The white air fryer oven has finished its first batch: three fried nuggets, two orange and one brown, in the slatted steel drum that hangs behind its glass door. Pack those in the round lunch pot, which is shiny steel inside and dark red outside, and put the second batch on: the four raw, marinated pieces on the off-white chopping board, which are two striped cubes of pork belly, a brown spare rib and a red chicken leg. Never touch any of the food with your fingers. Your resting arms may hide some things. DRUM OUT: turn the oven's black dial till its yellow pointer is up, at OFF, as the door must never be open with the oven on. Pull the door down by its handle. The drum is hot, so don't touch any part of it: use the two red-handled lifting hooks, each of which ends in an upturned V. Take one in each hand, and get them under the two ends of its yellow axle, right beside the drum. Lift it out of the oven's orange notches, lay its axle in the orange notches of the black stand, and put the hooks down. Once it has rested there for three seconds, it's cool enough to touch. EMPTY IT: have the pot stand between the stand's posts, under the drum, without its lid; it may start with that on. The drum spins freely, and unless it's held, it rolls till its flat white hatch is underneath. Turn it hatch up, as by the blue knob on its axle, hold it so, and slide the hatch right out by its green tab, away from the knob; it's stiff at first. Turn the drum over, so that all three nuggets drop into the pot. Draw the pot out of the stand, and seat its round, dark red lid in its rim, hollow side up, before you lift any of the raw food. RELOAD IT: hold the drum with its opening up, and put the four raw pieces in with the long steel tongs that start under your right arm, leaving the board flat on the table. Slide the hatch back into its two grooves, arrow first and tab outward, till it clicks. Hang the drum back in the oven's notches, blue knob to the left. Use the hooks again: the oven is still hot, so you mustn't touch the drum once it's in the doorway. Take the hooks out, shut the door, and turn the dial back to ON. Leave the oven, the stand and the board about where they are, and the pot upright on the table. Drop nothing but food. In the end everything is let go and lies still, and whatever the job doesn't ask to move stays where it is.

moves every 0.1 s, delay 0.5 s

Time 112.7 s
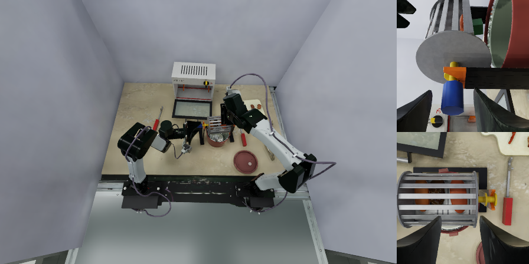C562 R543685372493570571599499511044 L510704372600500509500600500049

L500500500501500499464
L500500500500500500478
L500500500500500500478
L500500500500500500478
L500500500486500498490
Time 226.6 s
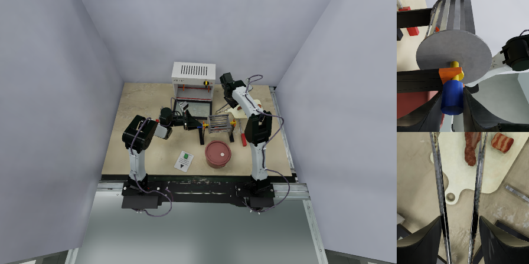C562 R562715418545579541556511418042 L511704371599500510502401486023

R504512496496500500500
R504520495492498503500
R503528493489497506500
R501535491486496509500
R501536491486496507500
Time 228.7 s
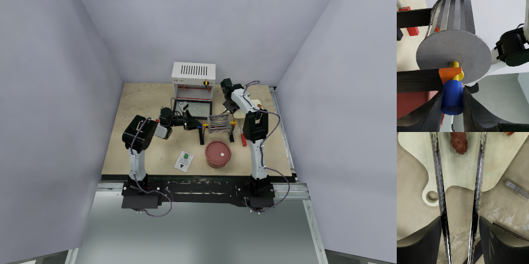C562 R562730415539588528557501418042 L511704371599500510502401486023

R503504497497499501500
R502504497497499501500
R502504497
R502504497497499501500
R502504497
R502504497
R501504497
R502503498
R502501499
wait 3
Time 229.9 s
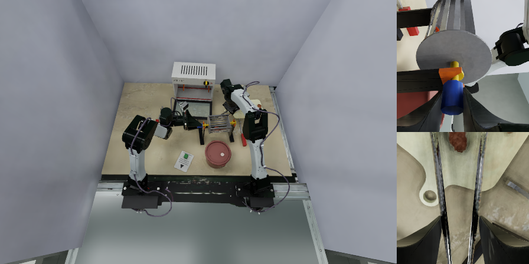C562 R561732414538588526558499418042 L511704371599500510502401486023

hold
R500499501501500500460
R500499501501500500460
R500499500501500500471
R501499500500500500471
R501499500500500500471
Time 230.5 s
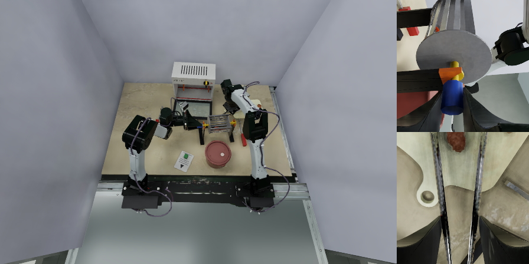C562 R562733414538589526558499419042 L511704371599500510502401486023

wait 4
R500485500
R500472500
R510461501501497499490
R521459500500494498490
R536473497498491496490
R545477498498489496490
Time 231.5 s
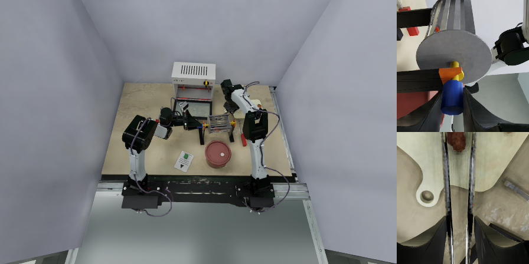C562 R562733414538589525559498419030 L511704371599500510502401486023

R547477501501486496490
R531478502503488497490
R528480506505487498490
R530481509506486498490
R535483509505484497490
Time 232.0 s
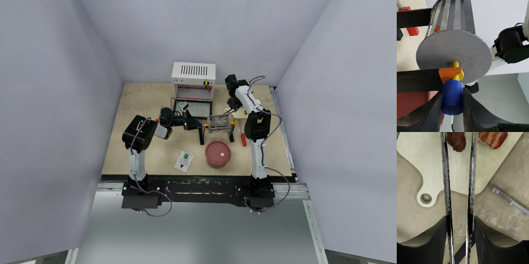C562 R568725414538589524562495422030 L511704371599500510502401486023

R528483509506488498490
R532479510506486497490
R532478508506484497490
R531477507506482496490
R528472503506478495490
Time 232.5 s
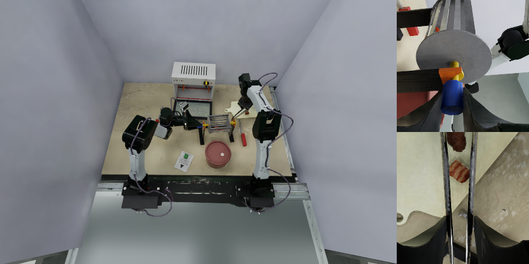C562 R584723413537589525571490430030 L511704371599500510502401486023

R527466501506475494490
R515461496506472493490
R504456493506470493490
R489454488506469493490
R477453486505468493490
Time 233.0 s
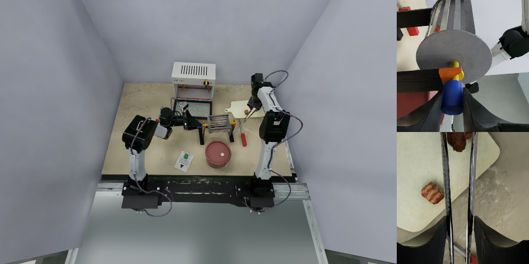C562 R598722413535589529581487442030 L511704371599500510502401486023

R468453483505469493490
R461454480504469493490
R458457475503470493490
R460458471501471493490
R462460469501471493490
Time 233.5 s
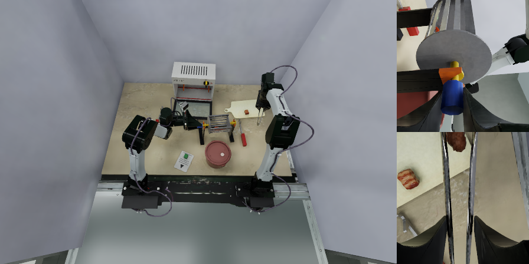C562 R605712407531587538593481469030 L511704371599500510502401486023

R463461468500472494490
R463463466499472494490
R462463466499472493490
R462462466499472493490
R462459468501472494490
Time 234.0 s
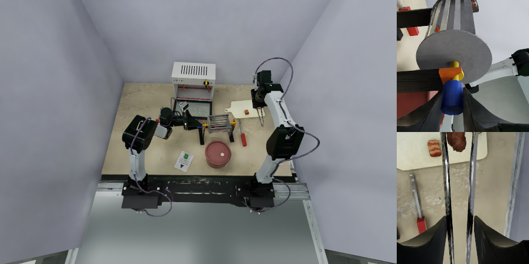C562 R592696399522584549596474503030 L511704371599500510502401486023

R466457470502472495490
R469460471503472495490
R472466473502472495490
R474472474501472494490
R477477477501472494490
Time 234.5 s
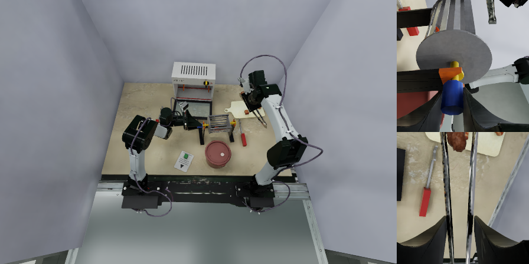C562 R578684388512586550587467536030 L511704371599500510502401486023

R479481478502472495490
R481484479502472495490
R481485481502472496490
R482489482502471496490
R482493483501471495490
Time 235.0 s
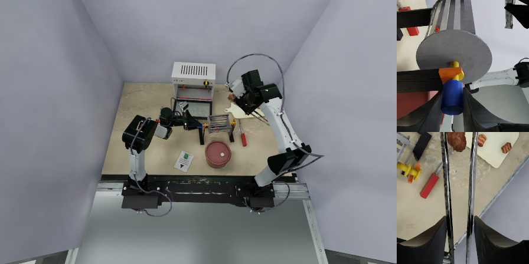C562 R567674378501586550567462563030 L511704371599500510502401486023

R483495483501471495490
R483498482500471494490
R485508484499476491490
R488515487498482489490
R490518490499488489490
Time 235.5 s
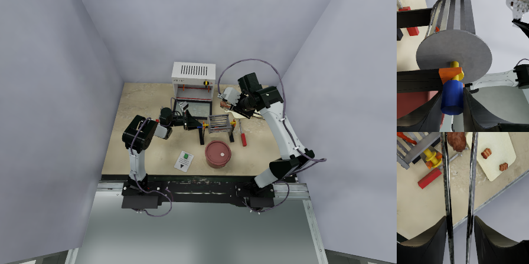C562 R561670372492588548541459582030 L511704371599500510502401486023

R496515495500495490490
R499512499502499492490
R500509502503502493490
R500510502503503494490
R498510503503503494490
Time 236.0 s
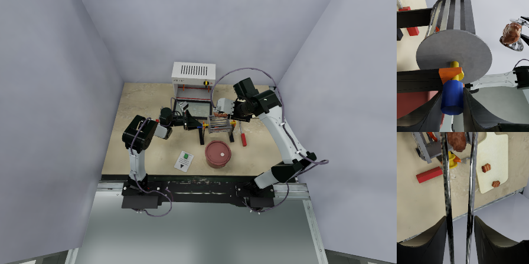C562 R556672366487590542511460591030 L511704371599500510502401486023

R498512504503504495490
R497511505503504496490
R496509505503504497490
R496507506503504499490
R495505505503503500490
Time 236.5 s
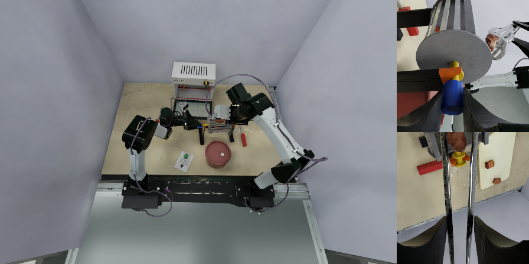C562 R556676364496592540504461592030 L511704371599500510502401486023

R496505505503503500490
R495505504503502500490
R495505504503502500490
R495505504502502501490
R495504504502502501490
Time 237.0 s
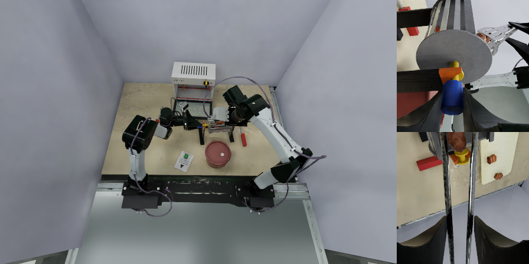C562 R557678364501592540503460592030 L511704371599500510502401486023

R495504504502502501490
R495504504502502501490
R495504504503502501490
R495504504503502501490
R496504504
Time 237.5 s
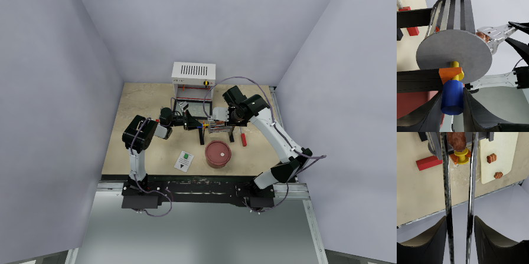C562 R557678364502592540504460592030 L511704371599500510502401486023

R497502503
R497502503
R497502503
R497502503
R497502503
R497502503
R497502503
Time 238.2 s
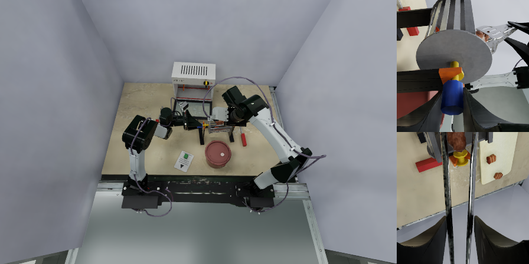C562 R556678364502591540504460591030 L511704371599500510502401486023

R498502502
R498501501
hold
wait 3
R500500500500500500514
R500500500500500500511
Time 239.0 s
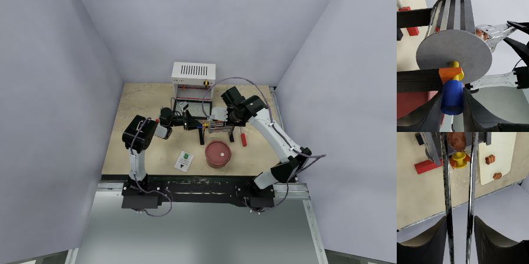C562 R556679365502591542505458591030 L511704371599500510502401486023

R500500500500500500510
hold
hold
hold
hold
hold
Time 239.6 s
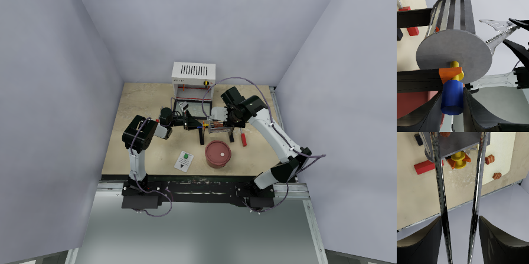C562 R555679365502591542505458591041 L511704371599500510502401486023

R501487500500497507500
R501475500500494514500
R508467500501496520500
R515460499503500523500
R522467495503506521500
R524475493502510519500
R525483494500513517500
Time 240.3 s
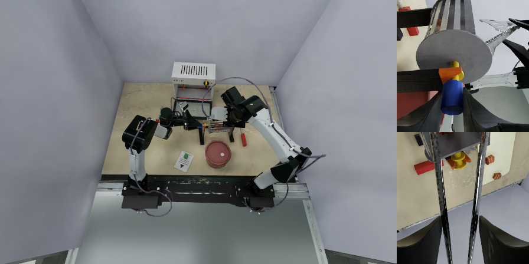C562 R555679365501591542506458591042 L511704371599500510502401486023

R526487496500516516500
R527488496501518516500
R527487496502519516500
R527488496503519517500
R526492498503520517500
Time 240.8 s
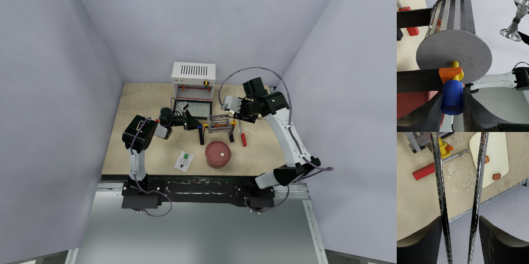C562 R564670367486588546524458587042 L511704371599500510502401486023

R526500500503519517500
R525507502503519516500
R523517503503518516500
R522522505505518516500
R513516506506513513500
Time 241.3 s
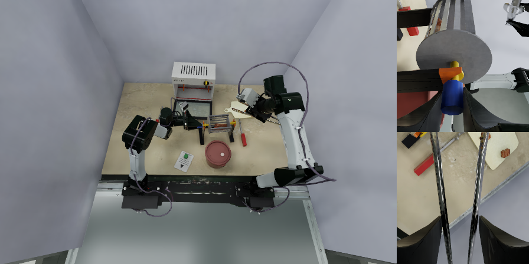C562 R579668367488586550552463577042 L511704371599500510502401486023

R511517508507511512500
R510519511509510511500
R512525510508510511500
R516528510507511510500
R516527513508511510500
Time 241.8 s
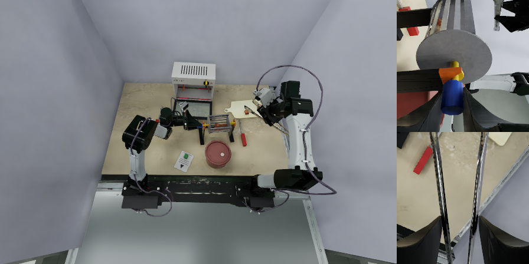C562 R592677365491586551576474559042 L511704371599500510502401486023

R515526514509511509500
R515527513509511509500
R516526513510511509500
R516524514510511509500
R517525514510511509500
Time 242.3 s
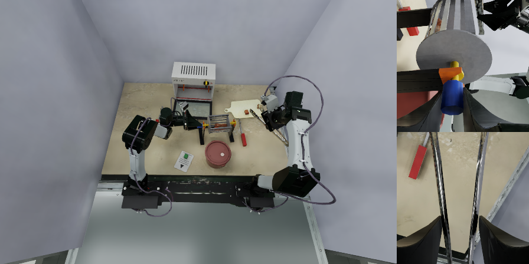C562 R599690365492585552587481545042 L511704371599500510502401486023

R518526515510511509500
R518529515509511509500
R518533515507511509500
R517533515507511509500
R517532515508510508500
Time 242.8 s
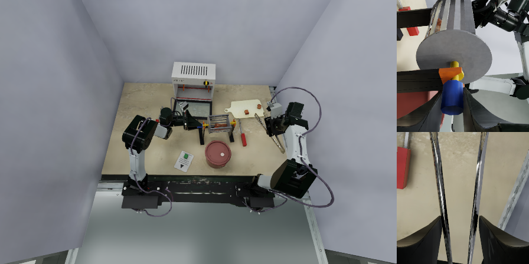C562 R606706365495584554595488528042 L511704371599500510502401486023

R512532514508507506500
R507530514508503505500
R503522514508500503500
R502517514508499502500
R502513513508499502500
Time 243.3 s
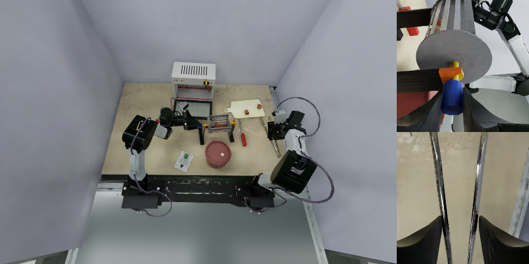C562 R614721365498583556599495511042 L511704371599500510502401486023

R501511511507499502500
R500507509506499502500
R500505508506499502500
R500504508505498502500
R499506507505498503500
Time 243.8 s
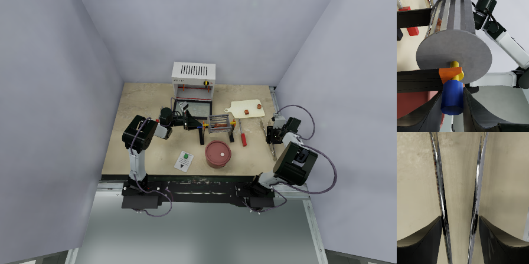C562 R616734366499582557600498505042 L511704371599500510502401486023

R498508506504498503500
R498505505504498503500
R498504505504498503500
R498504505504498502500
R498504504504498503500
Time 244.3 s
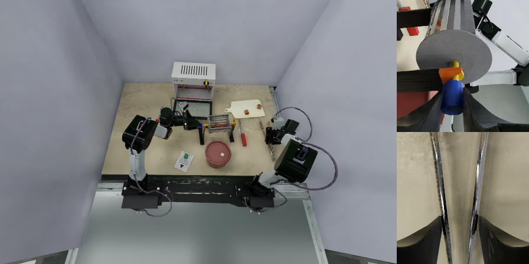C562 R617738367500581559600497504042 L511704371599500510502401486023

R497504503503498503500
R497503501502498503500
R496503500501498503500
R496503499501498503500
R496503499501498503500
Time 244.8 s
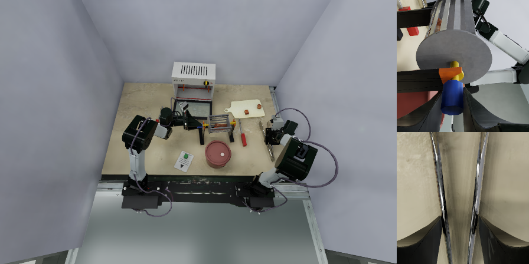C562 R617740368500580560600497504042 L511704371599500510502401486023

R496503499501498503500
R496504499501498504500
R496503499501498504500
R496503499501499503500
R496503499500499503500
R496503499500499503500
R496503498500499503500
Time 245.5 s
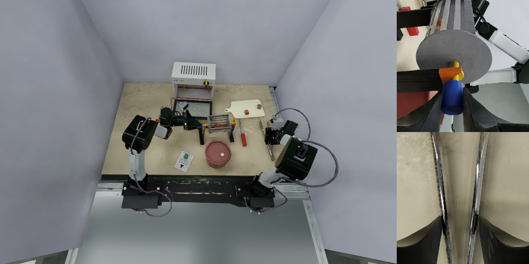C562 R617740369500579561600496505042 L511704371599500510502401486023

R496503499500499503500
R496503498500499503500
R496503498500499503500
R496503499500499503500
R496503498500499503500
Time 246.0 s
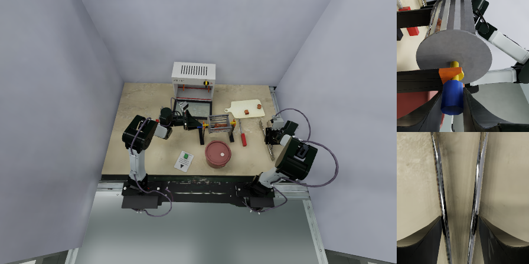C562 R617740369500578562600497505042 L511704371599500510502401486023

R496503498500499503500
R496503498500499503500
R496503499500499503500
R496503498500499503500
R496503498
R496503498
R496503498
R496503498
R496503498499499502540
R497503498499499502540
R498502498499499501534
R499500499500499500506
hold
R501498500
R502497502
R502496502
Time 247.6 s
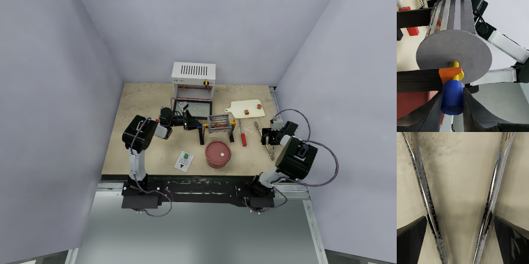C562 R616741369497578562600499505081 L511704371599500510502401486023

R502486502
R502476502
R503469502506500500500
R504463503513500499500
R507464506520500499500
R504471505523500499500
R502479505525499500500
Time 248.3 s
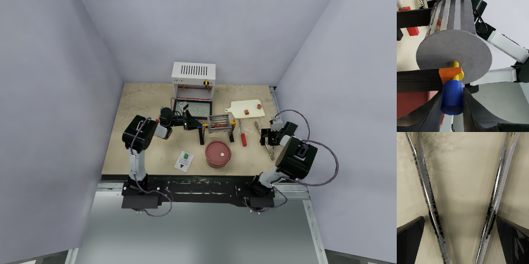C562 R615742368496579561600500506085 L511704371599500510502401486023

R503479508527499499500
R506474512530499498500
R508469515531499496500
R508469516525498495500
R508470517519498494500
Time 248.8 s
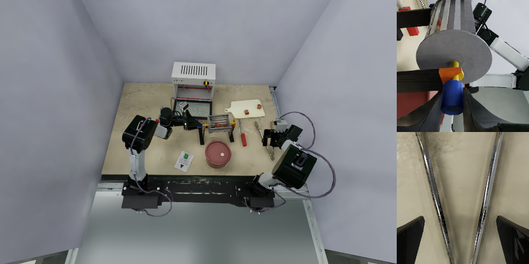C562 R616735365496571571600502504085 L511704371599500510502401486023

R507472516514498494500
R506478512510498495500
R505483508507499496500
R505485506505499496500
R505487506505500496500
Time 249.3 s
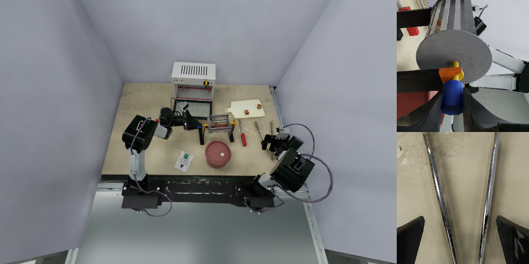C562 R615735364496552585600505502085 L511704371599500510502401486023

R505487506504500496500
R505487506504500496500
R505487505504500496500
R505487505504500496500
R505487505504500496500
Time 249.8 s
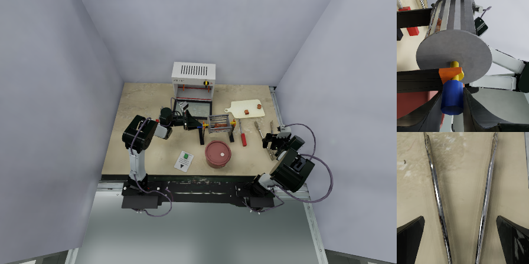C562 R616732366495547588600503504085 L511704371599500510502401486023

R505488505504500496500
R504488505504500496500
R504488505504500497500
R504490505503500497500
R504490505503500497500
R504490504503500497500
R504490505503500497500
R504490505503500497500
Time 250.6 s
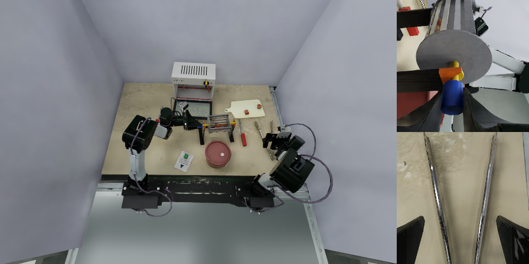C562 R616731367495546589600502504085 L511704371599500510502401486023

R504491504503500497500
R504491505503500497500
R504491504503500497500
R504491504503500497500
R504491504503500497500
R504491505503500497500
R504491505503500497500
R504491504503500497500
R504492504503500498500
R503492504503500498500
R503492504502500498500
R503493503
R503493503
R503493503
R503494503
R503494503
R503494503
R503494503
R503494503
R503494503
R503494503
R503495503
R503496503
R502497503
R502497503
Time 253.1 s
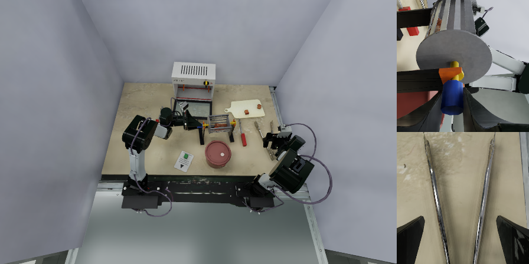C562 R616730367496545589600501505085 L511704371599500510502401486023

R502497503
R503497503
R503497503
R503497502
R502498502
R502498502
R502498502
R502498502
R502498502
R502498502
R501498501
R501500501
R498510502
R497518503
R497519503
R496522501
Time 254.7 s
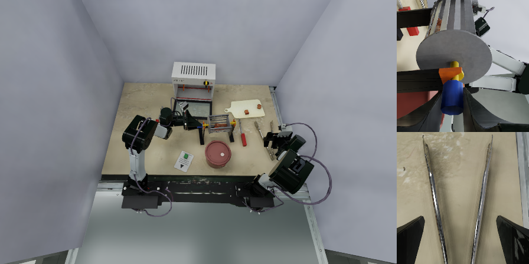C562 R617728368496543590600499504085 L511704371599500510502401486023

R496520500
R495522499
R495519497
R495516497
R496515497
